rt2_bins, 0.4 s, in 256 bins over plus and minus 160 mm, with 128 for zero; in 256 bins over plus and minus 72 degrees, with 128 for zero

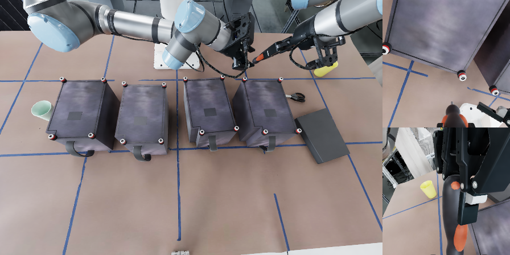R 331 286 269, -12 82 -55, 93 -11 -36, 56. L 353 336 308, -43 -27 -86, 39 -92 10, 33. Camera 807 9 705, -40 7 -91, 6 100 5

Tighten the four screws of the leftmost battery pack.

0 192 164 93 118 153 87 92 127 193 140 149 106 158 226
